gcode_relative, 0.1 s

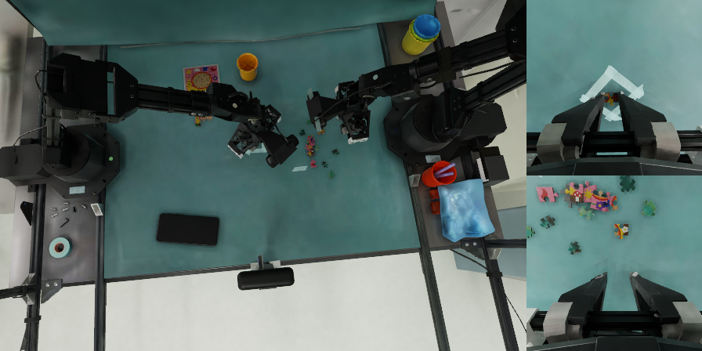R 30 -253 40, 1 0 -100, 100 9 1, 28. L 17 -6 12, 0 0 -100, -63 77 0, 17. Camera -271 -8 861, 21 -1 -98, -10 -100 -1

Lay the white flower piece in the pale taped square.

T1 G91 G1 X0.0 Y0.0 Z0.0 A0.0 B0.0 C0.0 S27.5
T2 G91 G1 X0.8 Y-1.1 Z4.9 A-0.8 B0.0 C0.0 S13.1
